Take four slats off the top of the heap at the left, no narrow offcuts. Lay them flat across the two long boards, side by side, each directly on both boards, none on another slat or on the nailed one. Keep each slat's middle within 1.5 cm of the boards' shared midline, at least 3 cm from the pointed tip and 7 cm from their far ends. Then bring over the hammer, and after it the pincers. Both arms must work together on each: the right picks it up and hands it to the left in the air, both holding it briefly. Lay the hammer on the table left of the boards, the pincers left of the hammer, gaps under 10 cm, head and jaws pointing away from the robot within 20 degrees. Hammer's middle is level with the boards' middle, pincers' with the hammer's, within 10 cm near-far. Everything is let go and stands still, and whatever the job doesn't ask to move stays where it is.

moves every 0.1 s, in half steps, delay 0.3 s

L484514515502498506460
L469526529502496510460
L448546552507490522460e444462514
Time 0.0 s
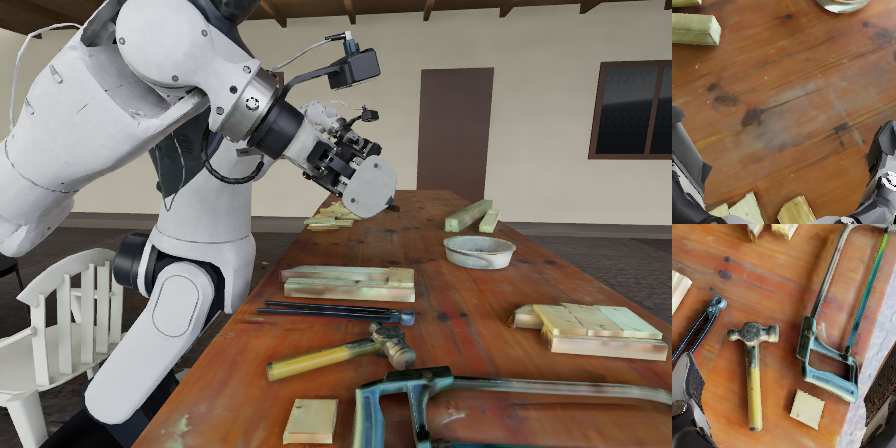C513 R512519357578557525530501405121e398520365 L535515574570559460451500413120e424519587

L432560566509484532460e435444522
L422570573513480542470
L421572575514478548484
L424568571514478548500e469430531
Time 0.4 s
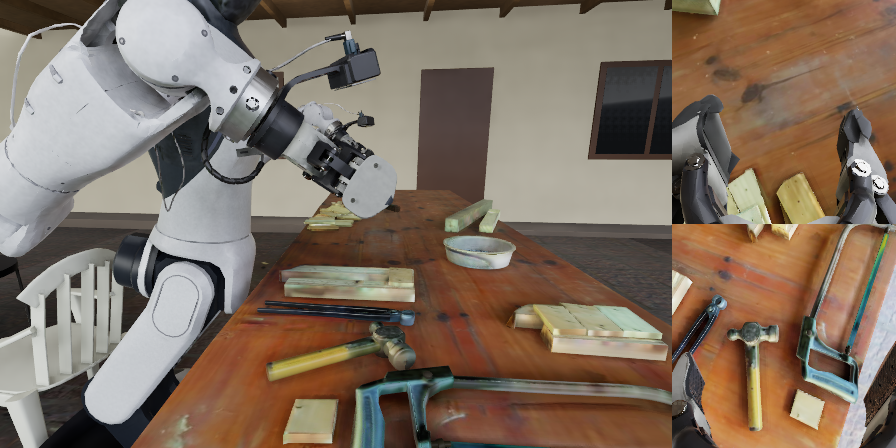C513 R512519357578557525530501405121e398520365 L527521581566567465455498411072e418515588

L426566571514478548500e475420535
L422572571516478551500
L422574569516478549500
L426580565514480546500e505436528
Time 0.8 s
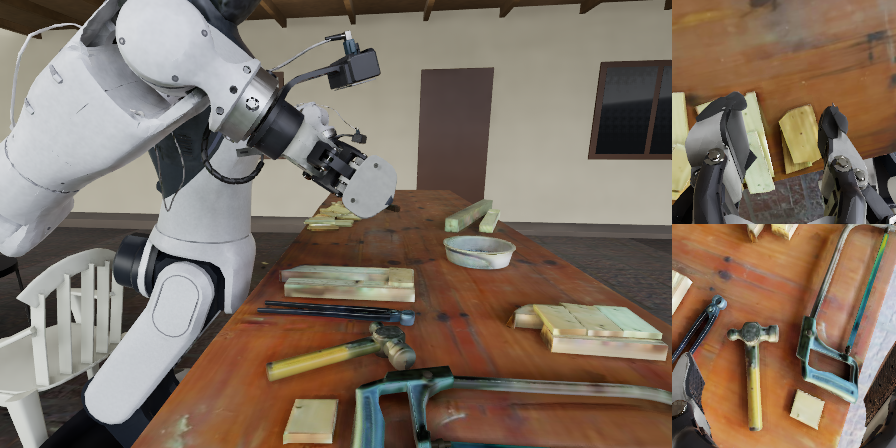C513 R512519357578557525530501405121e398520365 L512535596545587481470494405049e411504593

L424586565512482546500e513436528
L432588558509486538500
L444584548507488528500
L463566529502492514500e510464512
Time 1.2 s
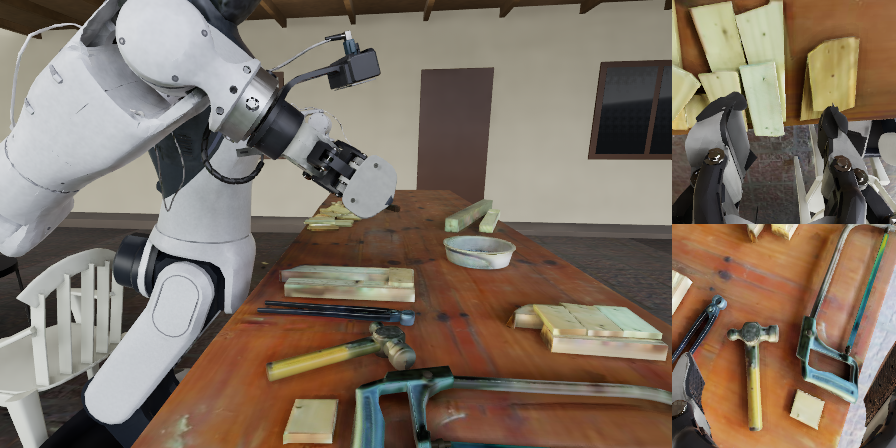C513 R512519357578557525530501405121e398520365 L498550609516599495487497401049e411492598

L478550515e508460512
L484526509
L490510502
hold
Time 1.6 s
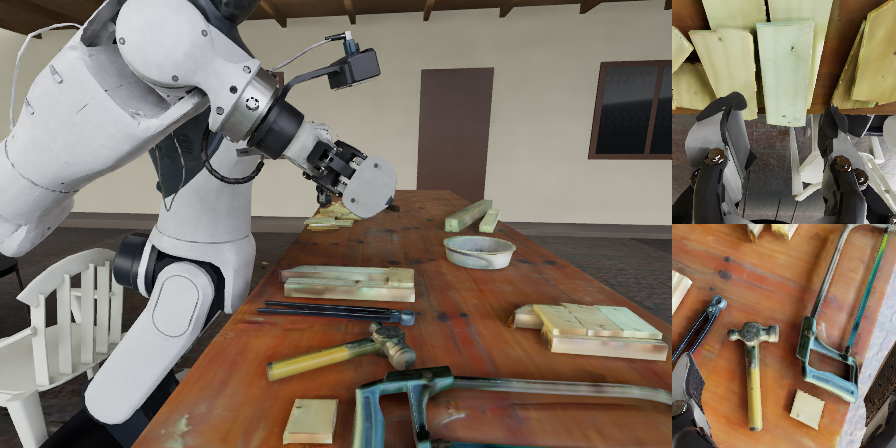C513 R512519357578557525530501405121e398520365 L489565617502600499493499400049e413485601

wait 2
L496510498
L492520496
L488528494500502502500
L486532492e504480504
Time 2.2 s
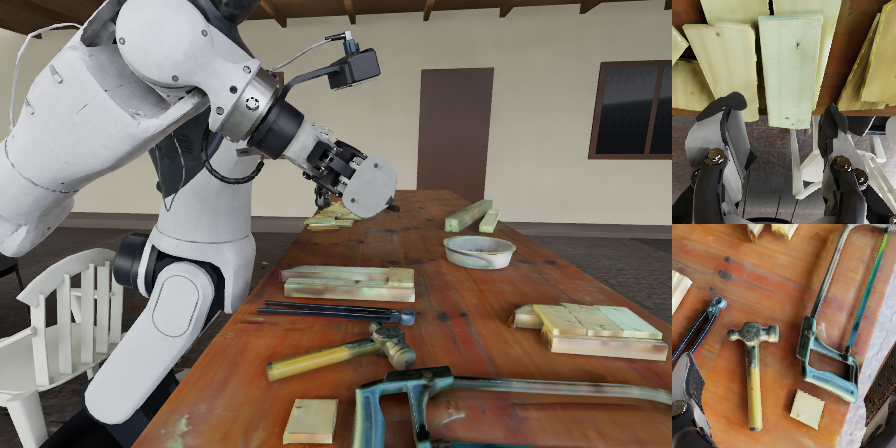C513 R512519357578557525530501405121e398520365 L488567618500600500494500400049e414483602

L488530494e506480506
L488528498
L492522500
L496518500
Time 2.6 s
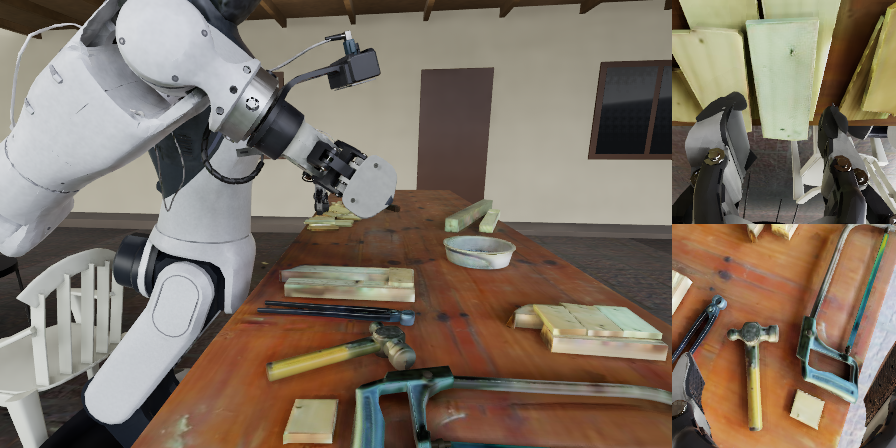C513 R512519357578557525530501405121e398520365 L486572617501600499493499400049e414481602

L500514500
L500514502
L500510502
L500508502
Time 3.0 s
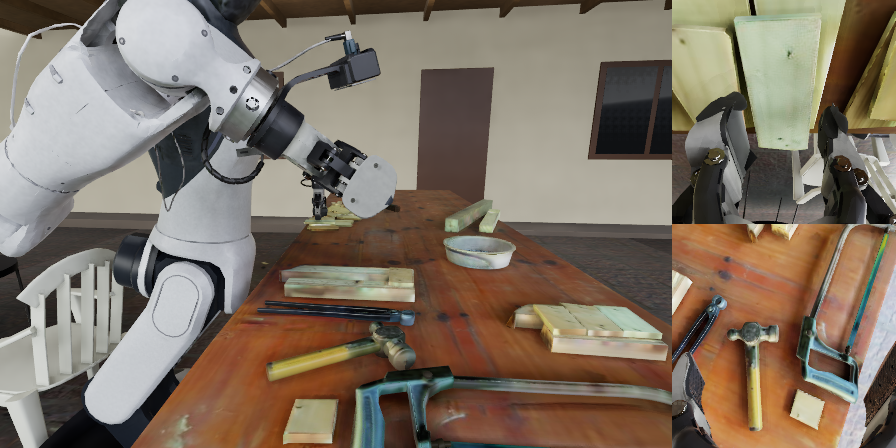C513 R512519357578557525530501405121e398520365 L485576616500600499493499400049e415480602

L502506500
L502506502
L502504502
hold
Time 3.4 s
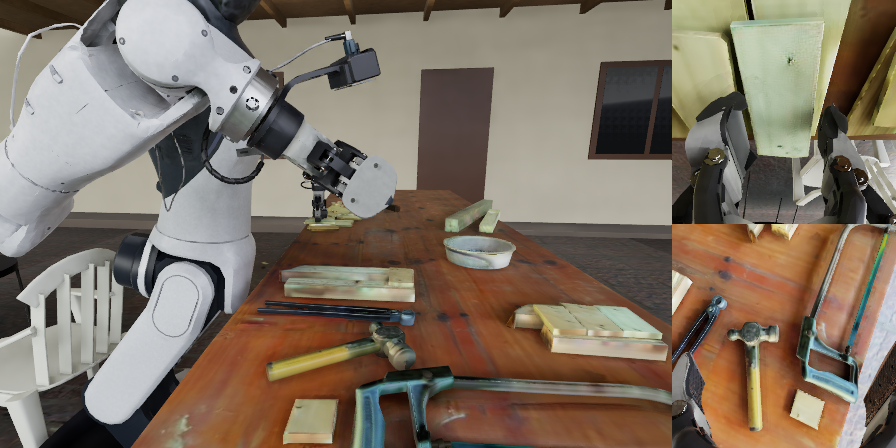C513 R512519357578557525530501405121e398520365 L485578616500600499493499400049e416481603

hold
hold
L500500500502502500480
L500500500500502500480
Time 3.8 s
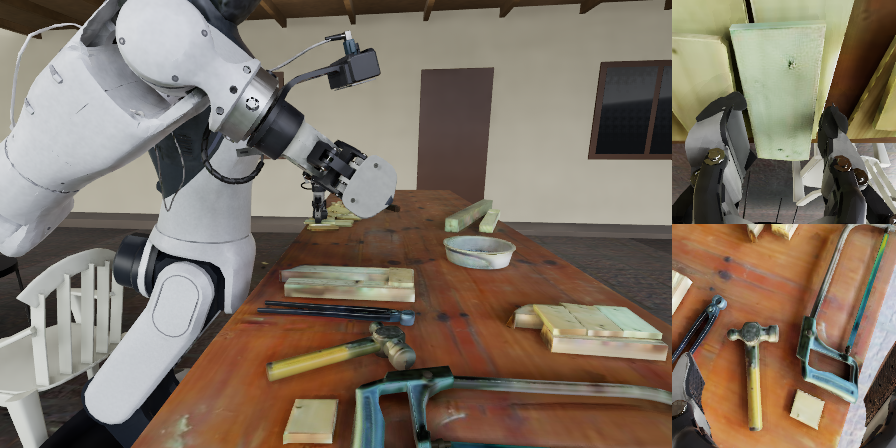C513 R512519357578557525530501405121e398520365 L485579616500600499493499400049e416481603

L500500498500500500486
L500500500500500500486
L500500500500500500486
hold
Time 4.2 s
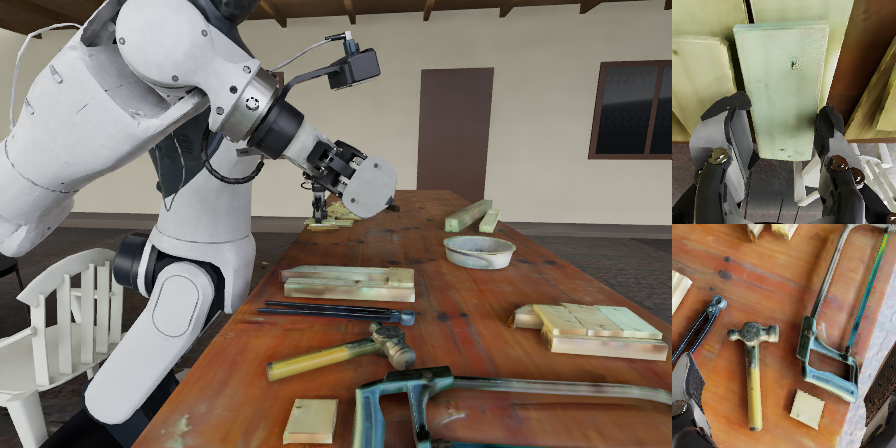C513 R512519357578557525530501405121e398520365 L485579616500600500492500400044e416481603

hold
L500488500
L500474500
L504444486
L505422474500502498490
L520426431500514496490
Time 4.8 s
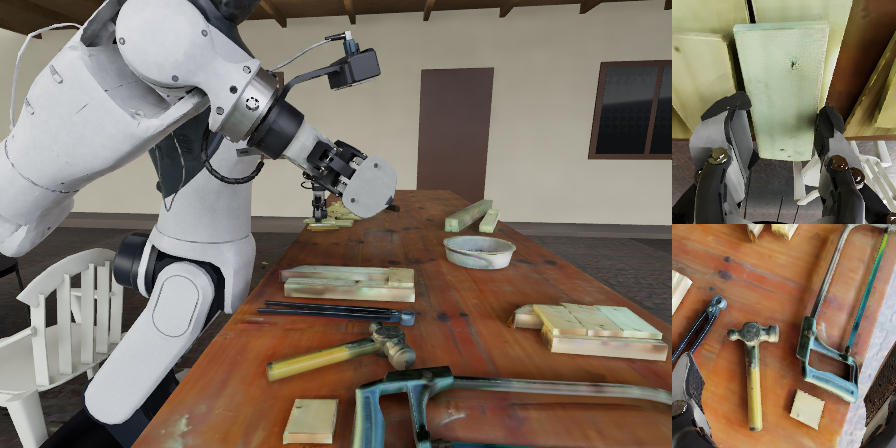C513 R512519357578557525530501405121e398520365 L485578617499600500492500400044e415481602

L526438397500522498490
L529464369500532500490
L529482365500536500490
L525494363500540500490
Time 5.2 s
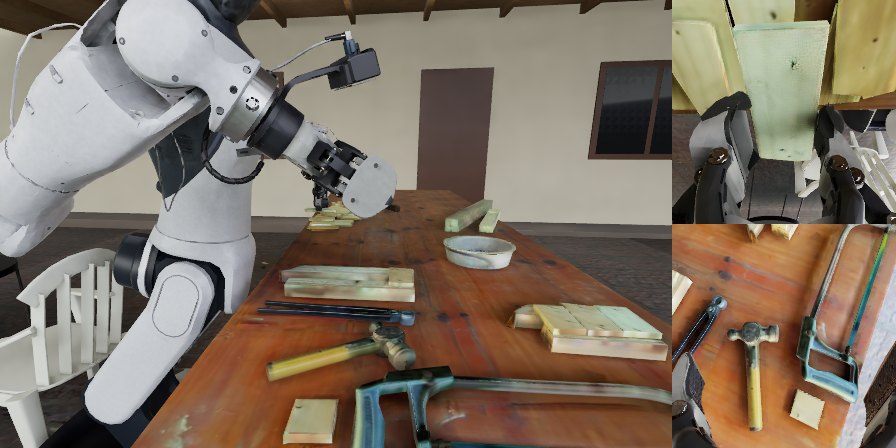C513 R512519357578557525530501405121e398520365 L487565607500600500487500401044e413480602

L525498365500542500490e581476523
L527500367500544500490e603472522
L523502369500546502490
L524500371500546502490
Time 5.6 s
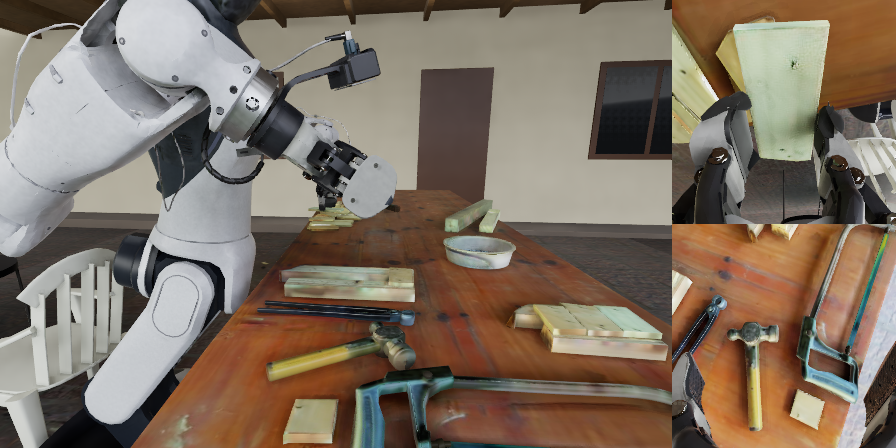C513 R512519357578557525530501405121e398520365 L493561581500600500463500407044e422477604

L524498373500548500490
L524500375500550500490
L524500375502548500490
L526500377502548500490
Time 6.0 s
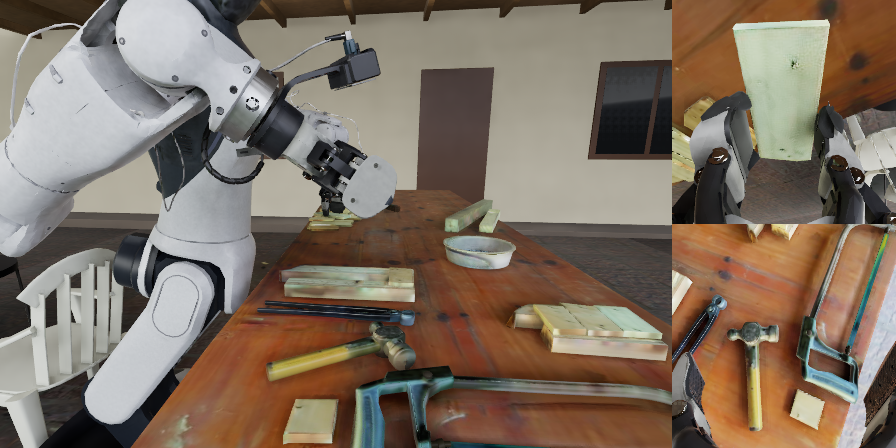C513 R512519357578557525530501405121e398520365 L498561554500600499436499423044e446471606

L528500377502548500490
L528502377500546500490e630466387
L528502373500546500490e614468378
L532500375502546498490
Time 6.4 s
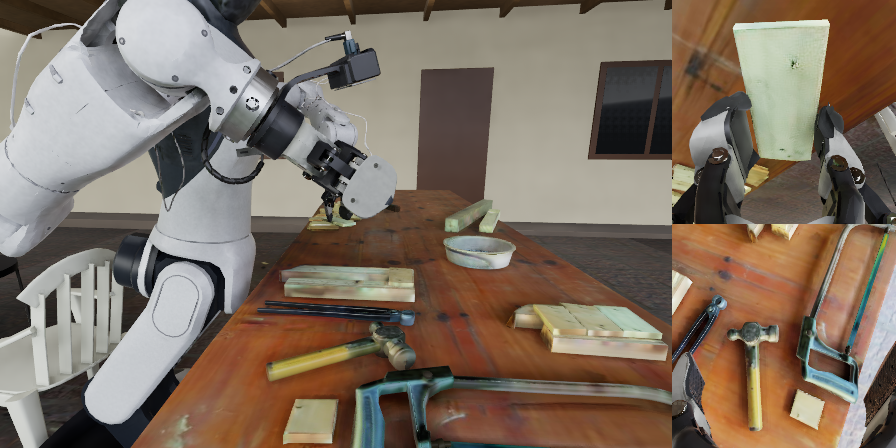C513 R512519357578557525530501405121e398520365 L503561529499600500414499449044e477463594

L533498369500544498490
L531500367500540500490
L531500365500538500490e547492362
L531500361500534498490e533492359
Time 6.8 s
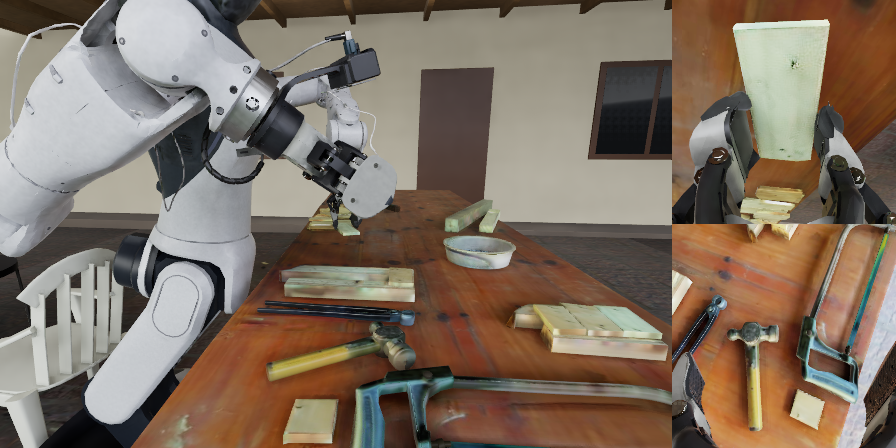C513 R512519357578557525530501405121e398520365 L508561503499600500402499479044e499458570

L535500363500532496490
L533504363498522498490
L529510367500514500490
L524518389e488514382
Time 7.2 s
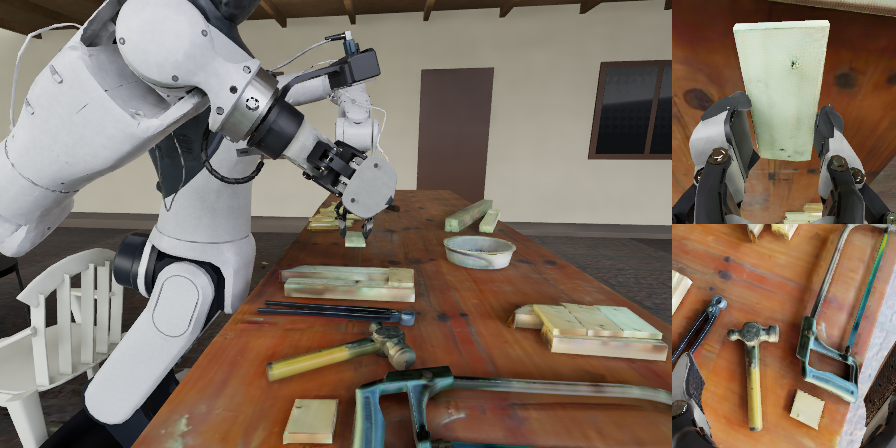C513 R512519357578557525530501405121e398520365 L514561476499600501400499506044e508458543

L519524409e482512399
L520528453
L511528478
L504518496
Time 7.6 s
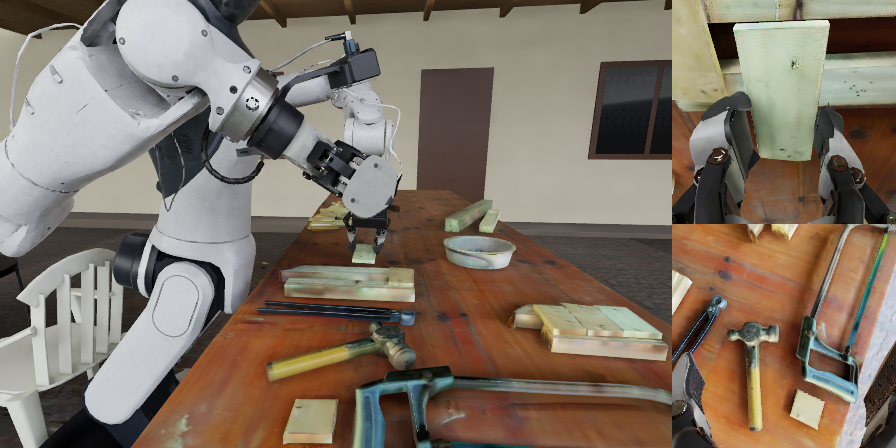C513 R512519357578557525530501405121e398520365 L518564452498600500401498516044e508462521

L502506498e496494490
Le498488492
L504500500
hold
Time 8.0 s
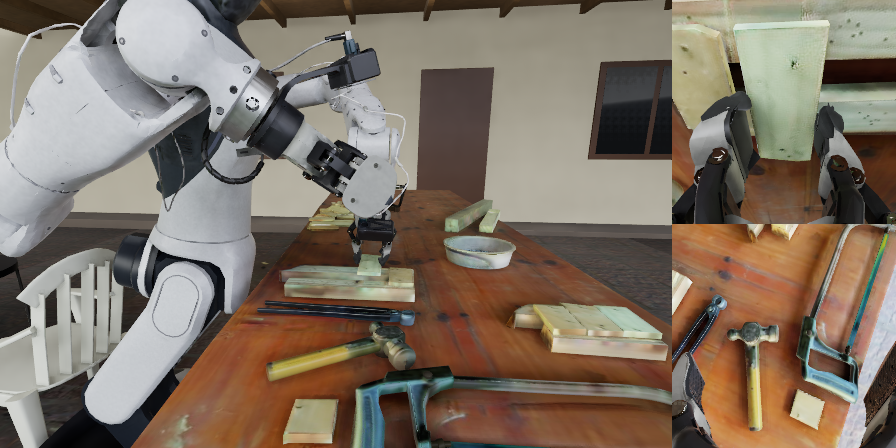C513 R512519357578557525530501405121e398520365 L520568447499600501401499515044e507465514

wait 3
L504508496
L506516494
L506522496500502500490
L506522496
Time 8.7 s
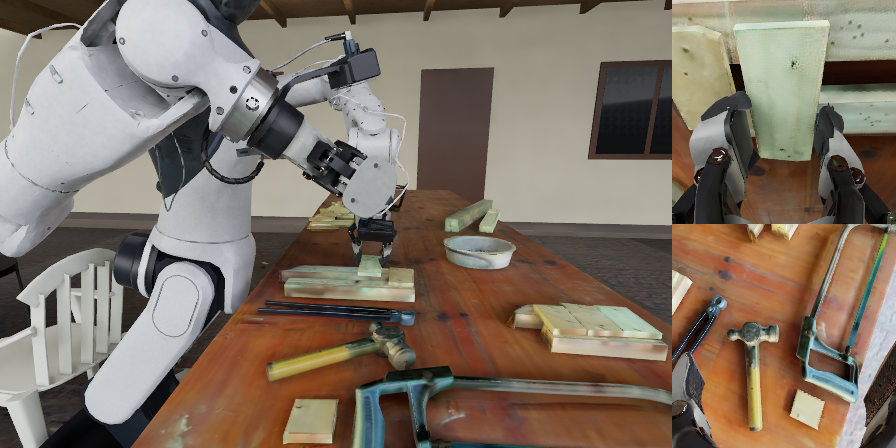C513 R512519357578557525530501405121e398520365 L520568447499600501401499515044e506464512

L506516498e493496480
L504512498e491490480
L510506502
L508506502
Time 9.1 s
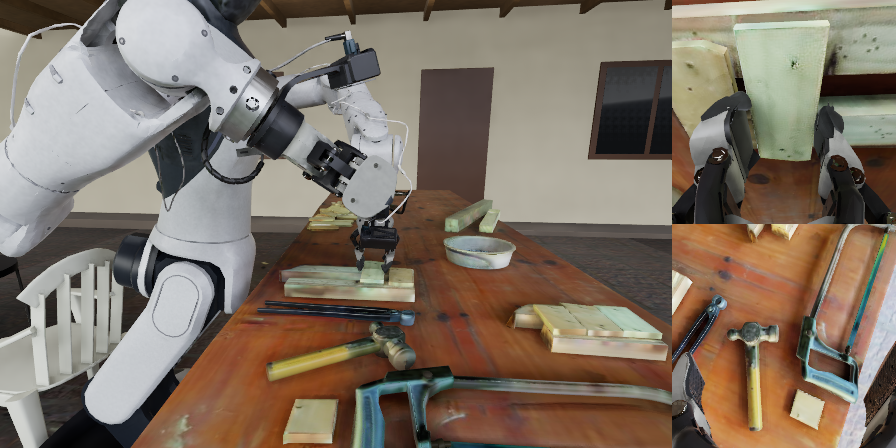C513 R512519357578557525530501405121e398520365 L521572446499600500401499516044e506466510

L502504500
hold
hold
hold
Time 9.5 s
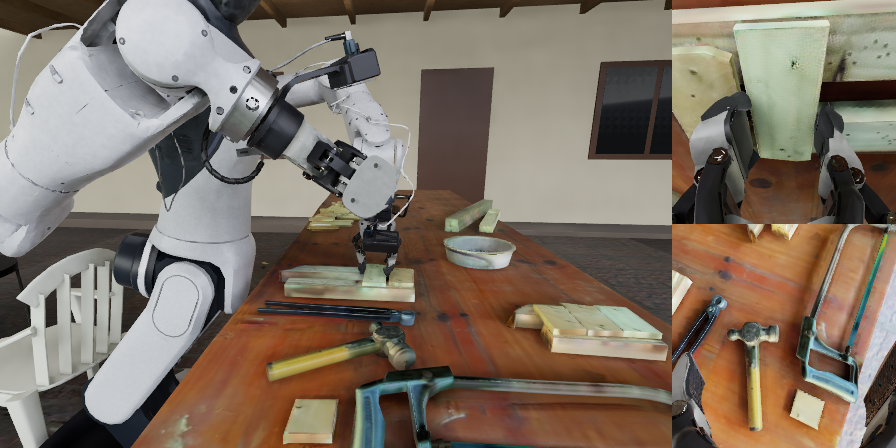C513 R512519357578557525530501405121e398520365 L523573446500600501401499516044e505466508

L498500500500502500514
L496500500500502500506
L496486502
L500470502
L501448526
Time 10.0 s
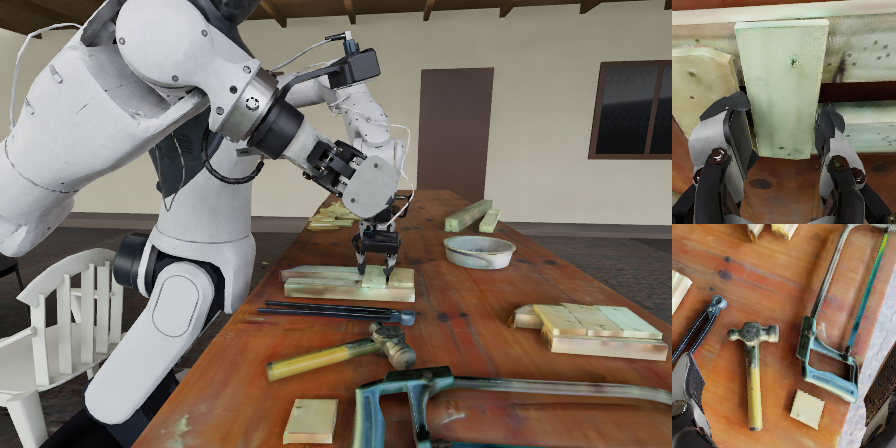C513 R512519357578557525530501405121e398520365 L522573446499600501401499516048e505465508

L496436550498498500500
L493448592500492500500e507426580
L486466621502490500500e503432596
L485486643504488500500
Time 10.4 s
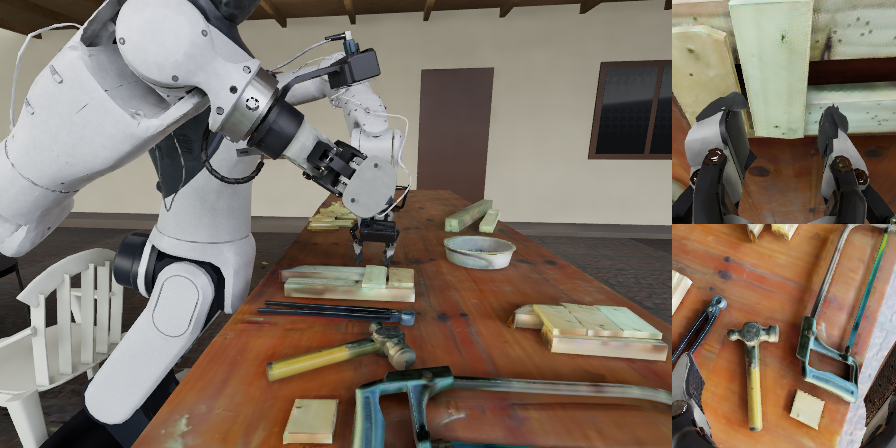C513 R512519357578557525530501405121e398520365 L521567449499600501401499517050e505460513

L483494643502486500500
L481498643504486502500
L479498641504484502500
L481498641504482500500
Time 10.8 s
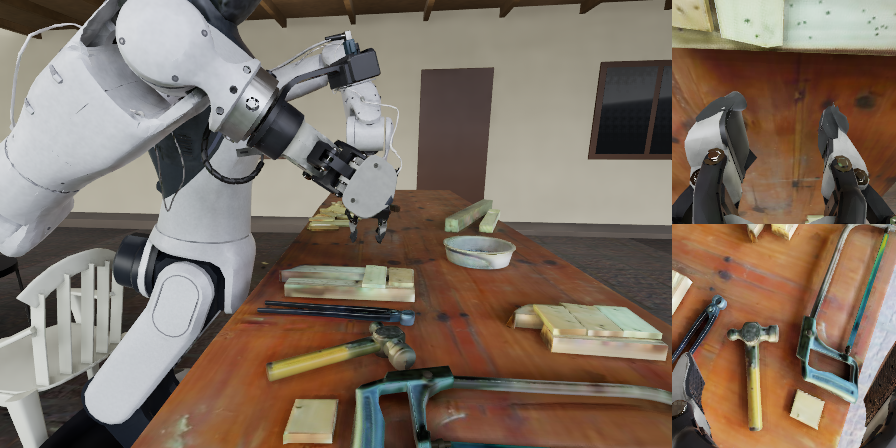C513 R512519357578557525530501405121e398520365 L519561473499600501400499509050e506448532

L481500641504482500500
L481498641502480502500e452496622
L481498639502478502500e442502624
L479500639502478502500
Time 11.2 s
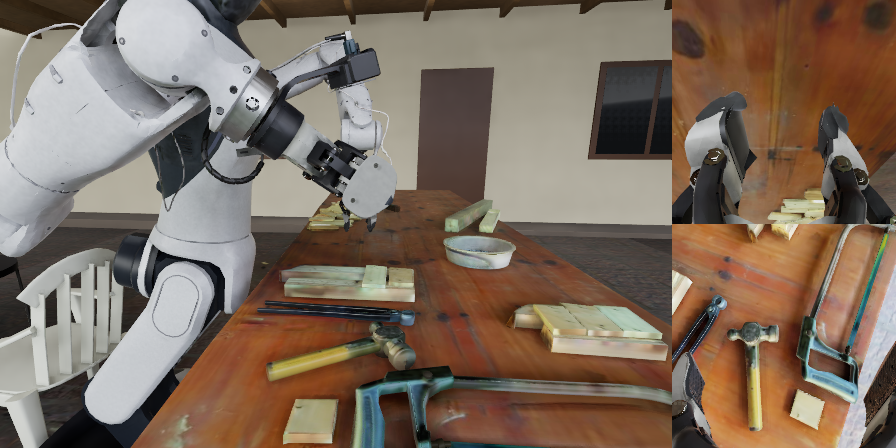C513 R512519357578557525530501405121e398520365 L516561501499600504400499498050e502443553

L479498637504480502500
L479498639504478502500
L481498637502478500500
L481500637502476500500e385538598
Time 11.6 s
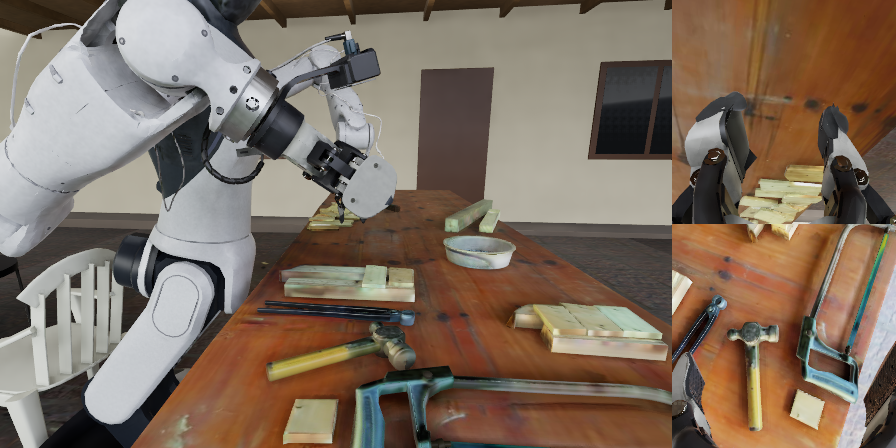C513 R512519357578557525530501405121e398520365 L513561529497600506401498484050e490443576

L483498635502476502500e375556590
L485498633500476500500
L489498632500476498500
L488500628500478498500
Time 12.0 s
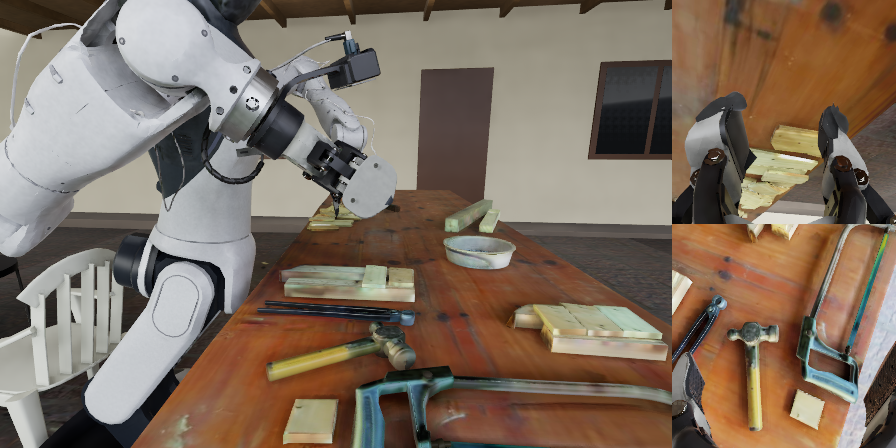C513 R512519357578557525530501405121e398520365 L508561558495600509404498470050e470446594

L491496640504478498500
L487494651508480500500
L483496649506482502500
L483500645504482502500
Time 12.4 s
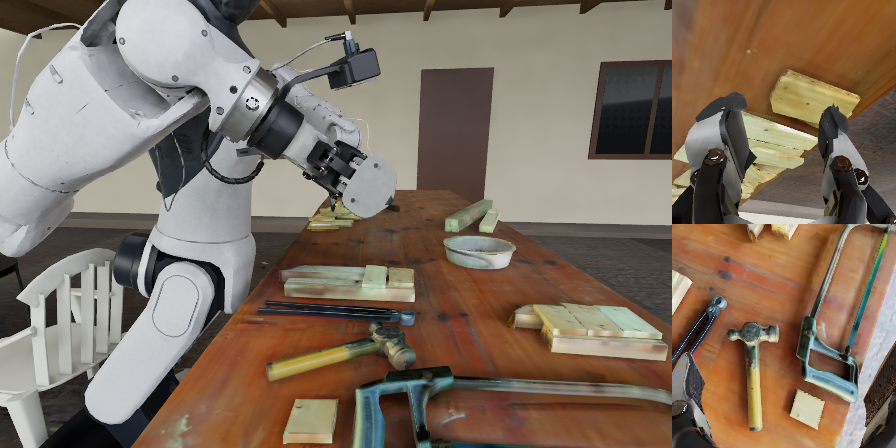C513 R512519357578557525530501405121e398520365 L505562584494600507410498457050e453449602

L483504645504482500500
L483512643504484500500
L483518639504486500500
L484526617502490500500
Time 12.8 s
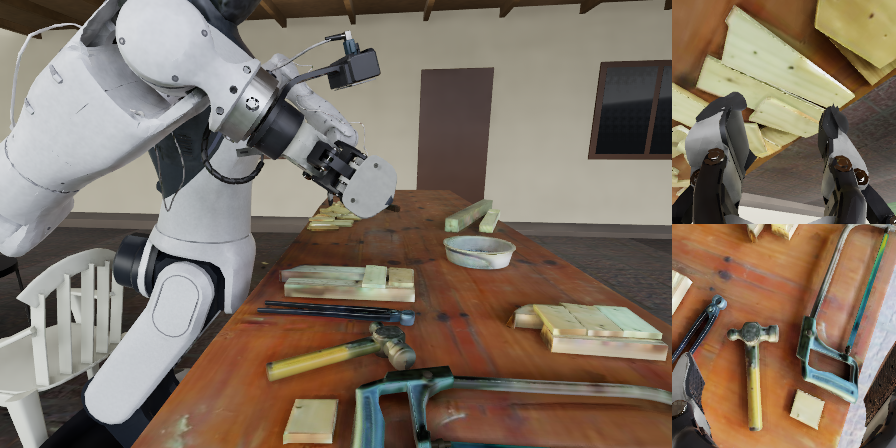C513 R512519357578557525530501405121e398520365 L502561612492599509416499446050e451444600

L485532597502492500500
L492530562
L497526540
L501514518
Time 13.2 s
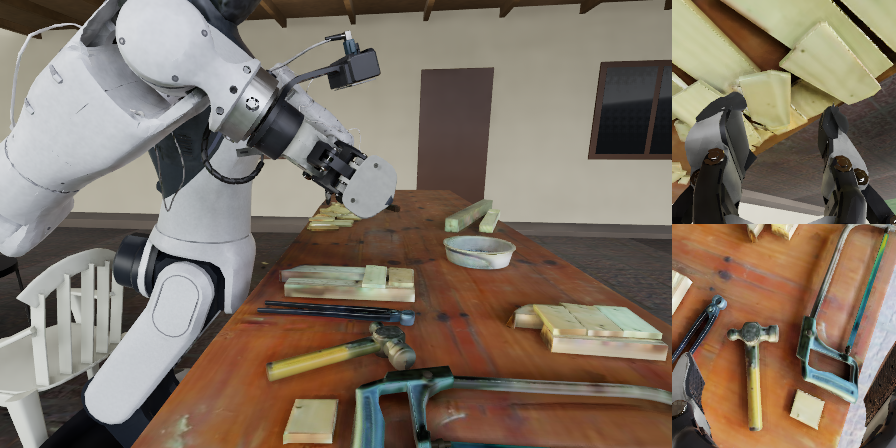C513 R512519357578557525530501405121e398520365 L499565638492599511420500440050e451451603

L500506506
hold
hold
hold
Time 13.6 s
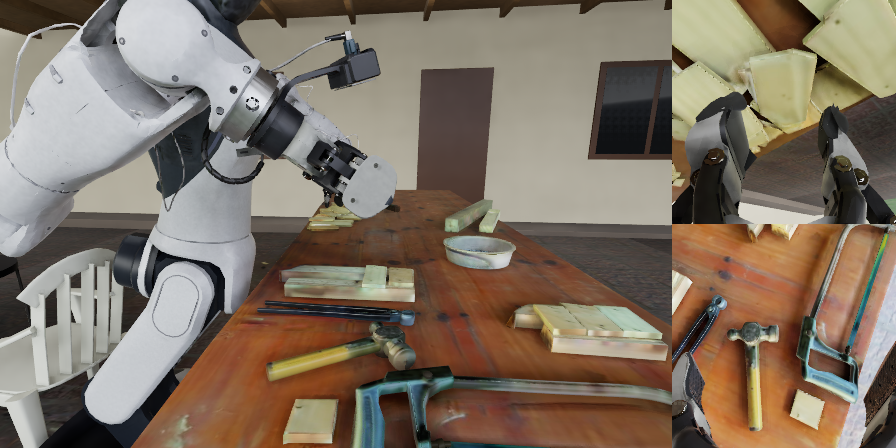C513 R512519357578557525530501405121e398520365 L498569645491599511421500439050e450459605

L500514496
L500526496
L500532498
L502530500500502500500
L500524500
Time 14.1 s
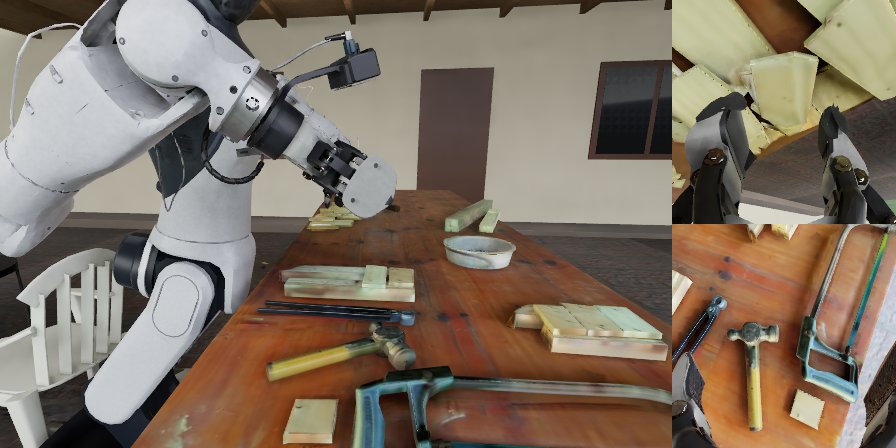C513 R512519357578557525530501405121e398520365 L498571645491599511421500439050e450460605

L500518498
L500512500
L502510500
L502504500
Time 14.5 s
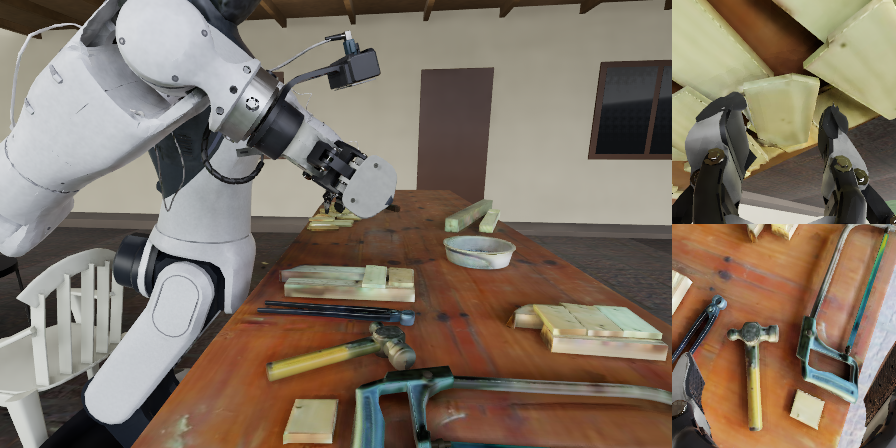C513 R512519357578557525530501405121e398520365 L498576645491599511420500440050e450465606

hold
hold
hold
L502500500500500500482
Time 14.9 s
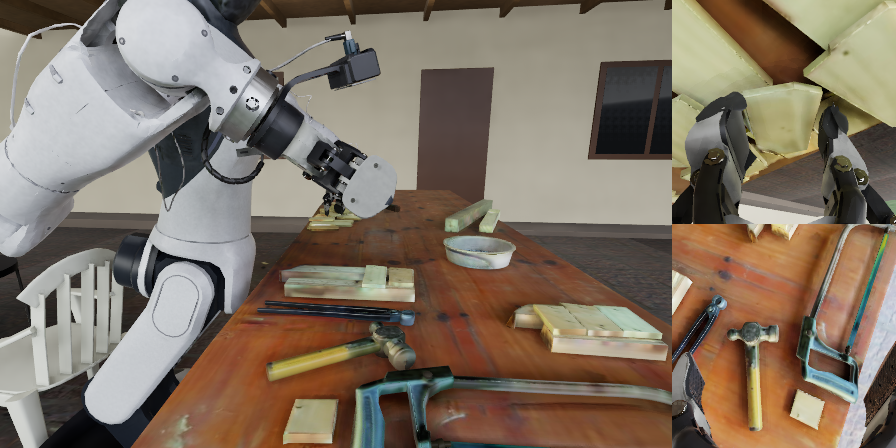C513 R512519357578557525530501405121e398520365 L498578645491599511420499440050e449467606

L502500500500500500482
L500500500500500500486
L500500500500500500486
L500500500500500500486
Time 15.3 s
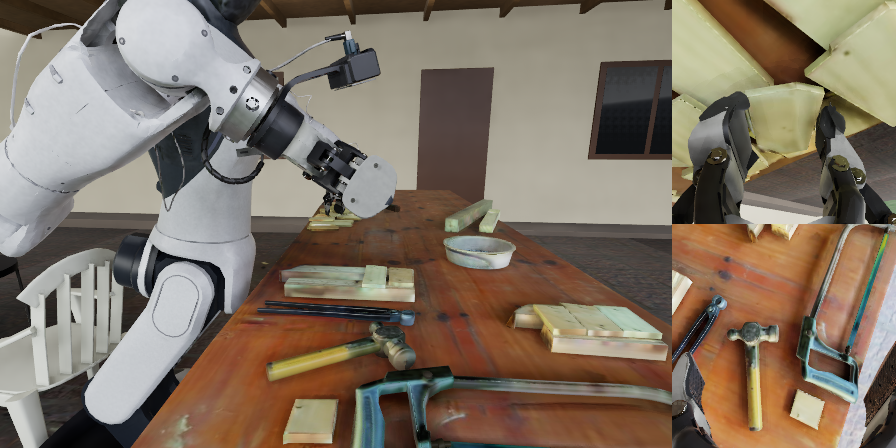C513 R512519357578557525530501405121e398520365 L498578645491599511420500440046e449467606

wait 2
L500490498
L500480496
L500458486
L497444474
L500436440502504500490
L499440406502508502490
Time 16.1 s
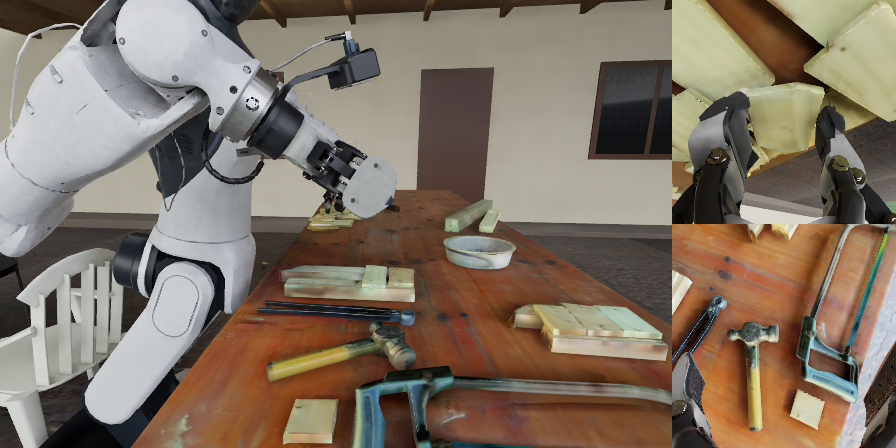C513 R512519357578557525530501405121e398520365 L499575644492599510420500439046e450463605

L498458376500512504490
L499476364498514502490e513432468
L501492356498516500490e513454476
L501498360500518502490
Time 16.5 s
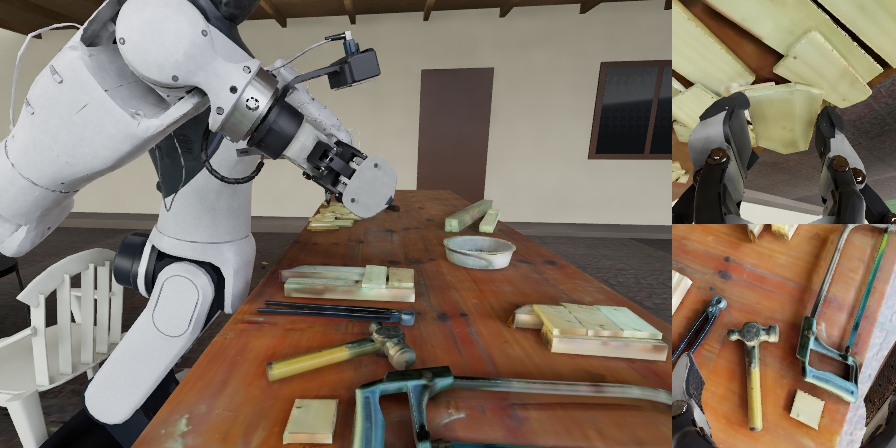C513 R512519357578557525530501405121e398520365 L499563630492599512419501441046e452446601

L501500354498518502490
L505500356498520500490
L503500356498520500490
L503502354498520502490
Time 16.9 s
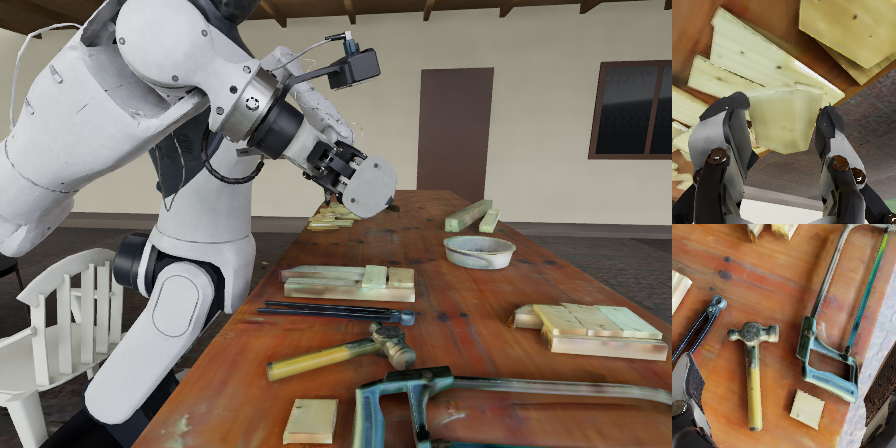C513 R512519357578557525530501405121e398520365 L500561603493599513414500449046e454438597

L503502354496522502490
L505502352496522500490
L503502354498522500490e587530475
L499504354498524502490e614498440
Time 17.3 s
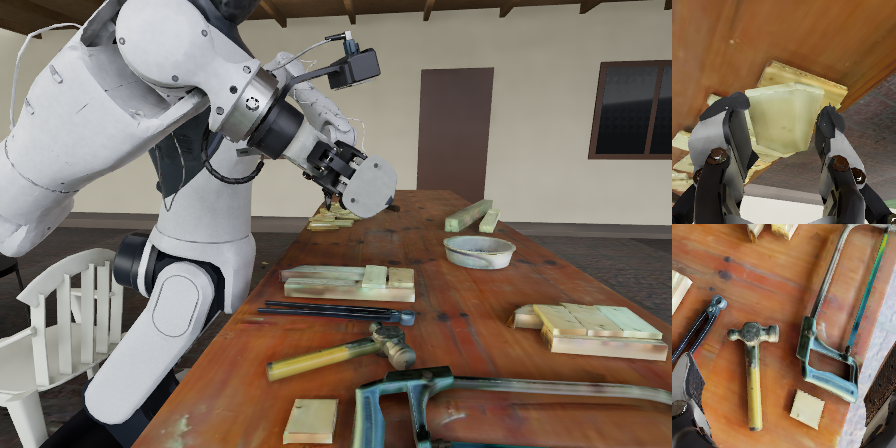C513 R512519357578557525530501405121e398520365 L501561575494599514408500461046e459443598

L497504356498524502490
L497504360500524502490
L499504360500524502490
L503502360500524502490
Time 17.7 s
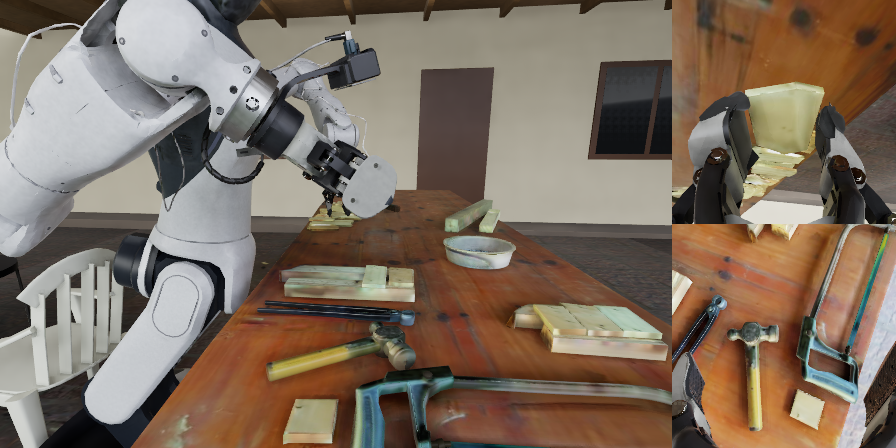C513 R512519357578557525530501405121e398520365 L503560547497599513403501474046e476448591

L505502360500522500490
L507502360500520500490
L505502358498520500490
L507500358498520498490e540532385
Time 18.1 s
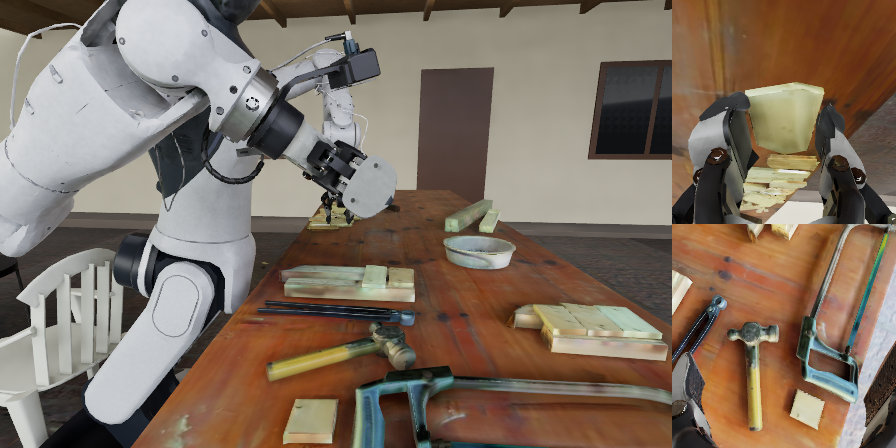C513 R512519357578557525530501405121e398520365 L503561519498599514401499489046e496446569

L505500360500518500490e530534385
L503502356498514500490
L505504356498514500490
L505504358500514500490
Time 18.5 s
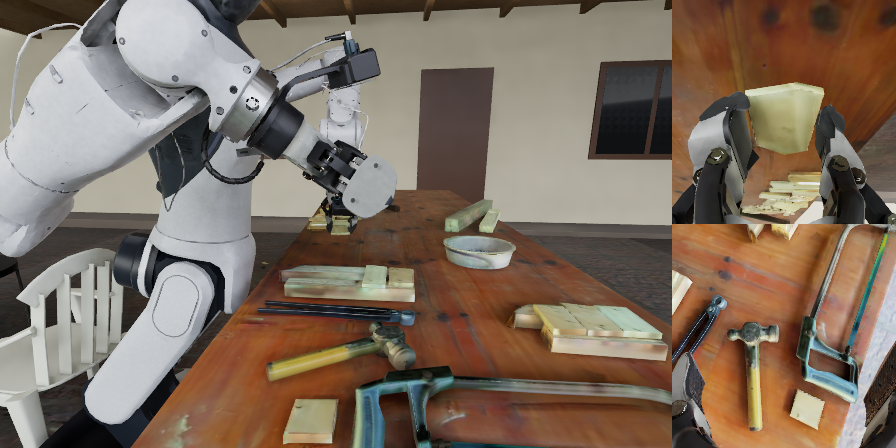C513 R512519357578557525530501405121e398520365 L504561491500599514400500502046e506450545

L505508360500510500490
L503514360498508500490e470530375
L502532394e468532399
L506546430
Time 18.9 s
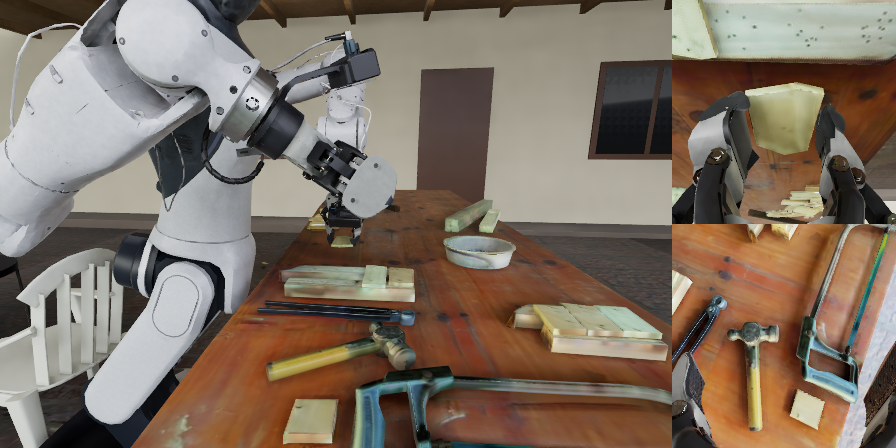C513 R512519357578557525530501405121e398520365 L505561463501599515401500512046e507457521

L507550472
L504544490
L508530500
L506520498
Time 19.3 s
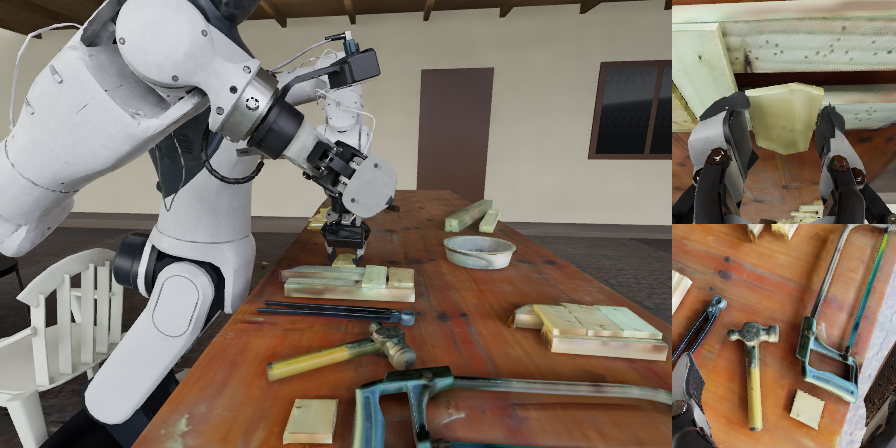C513 R512519357578557525530501405121e398520365 L506568445502599513401500515046e502463504

L508512498e494500488
L504510500e494496488
L506504500
hold
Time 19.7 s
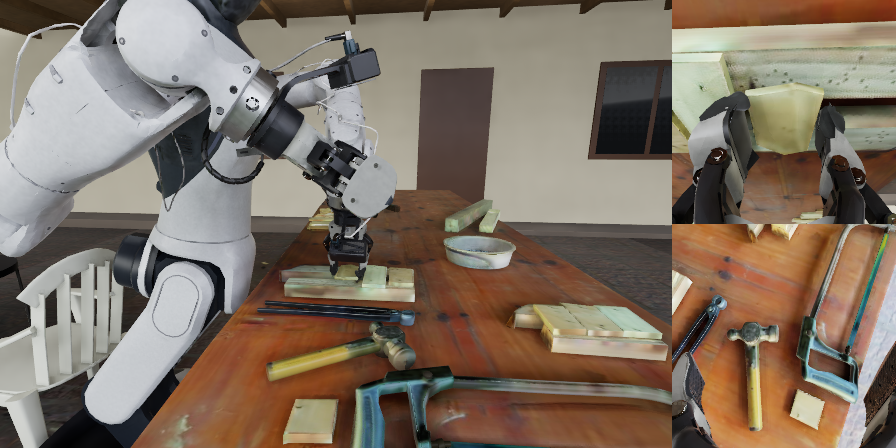C513 R512519357578557525530501405121e398520365 L507573444501599513401499514046e502468501

hold
hold
hold
L498500500500500500514
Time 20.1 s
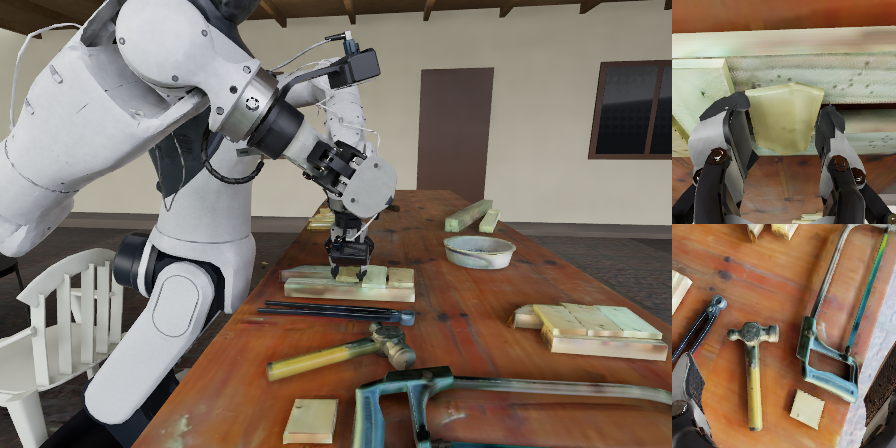C513 R512519357578557525530501405121e398520365 L508574444502599514401500514046e501467500

L498500500500500500506
L498484502
L498468502
L499446528500498500500
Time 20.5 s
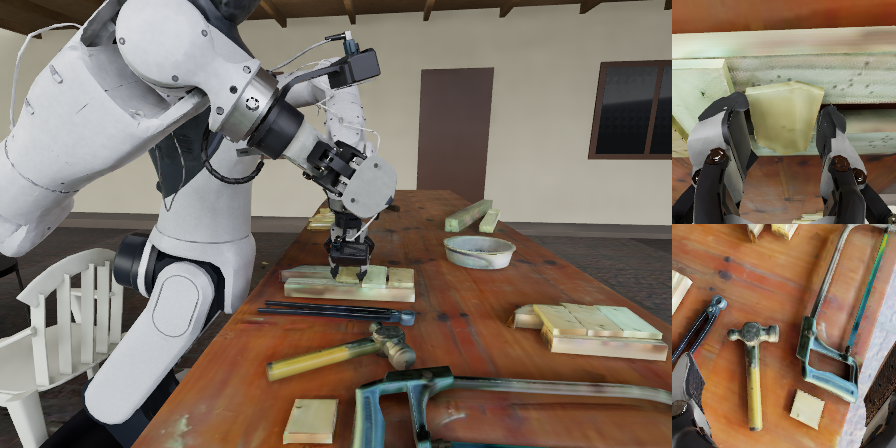C513 R512519357578557525530501405121e398520365 L508574444502599514401500515050e501467500

L496432554500494500500
L493446598500486498500
L488466626498480498500
L483486645498474500500
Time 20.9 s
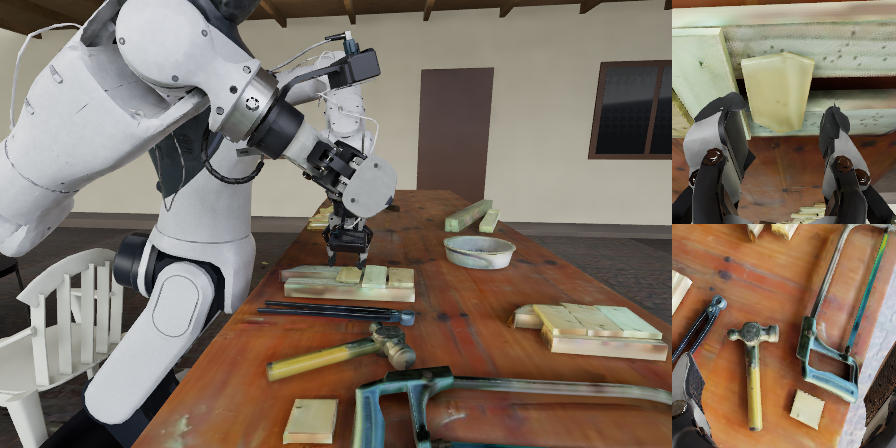C513 R512519357578557525530501405121e398520365 L507567447501599514401499513052e502461505

L483494647498470498500
L481500647500468498500
L481500645500466500500
L483498643498462500500
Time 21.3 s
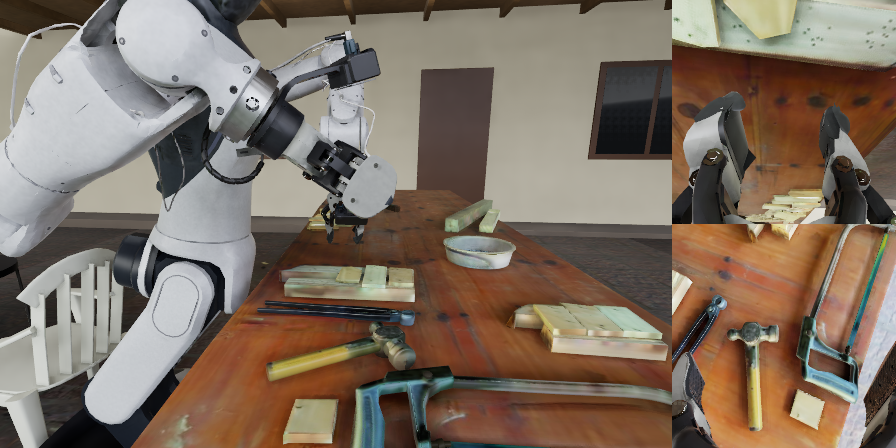C513 R512519357578557525530501405121e398520365 L505561472501599512400501497052e506450526

L485498641498460498500
L483498639498460498500
L481498637496458498500e429504647
L483498637496456498500e409512649
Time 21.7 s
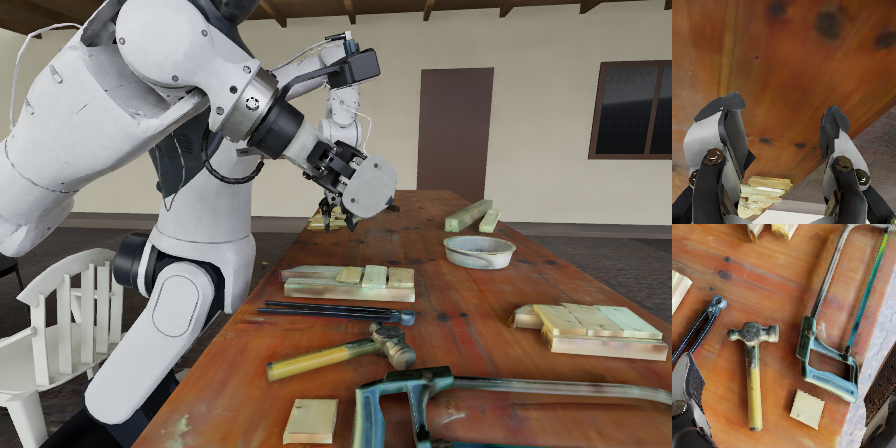C513 R512519357578557525530501405121e398520365 L503561500499599511404502472052e503446552

L481500635496456498500
L481500635498456498500
L481500633496456500500
L483498631494456498500
